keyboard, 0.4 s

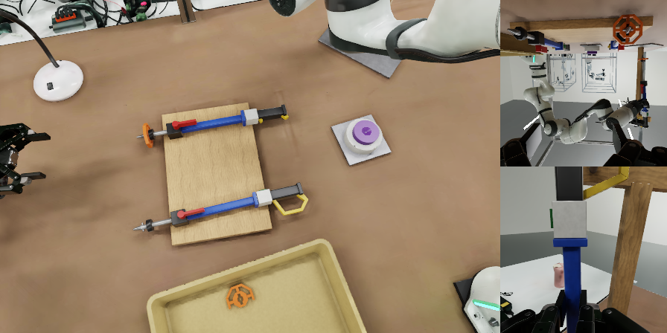R 258 420 707, 60 12 79, 80 -12 -59, 19. L -417 599 254, 99 0 11, -11 0 99, 82. Camera 778, 0 93 36, 100 0 0

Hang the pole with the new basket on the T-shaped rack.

R> d9 f24 w5 x19 L> x1
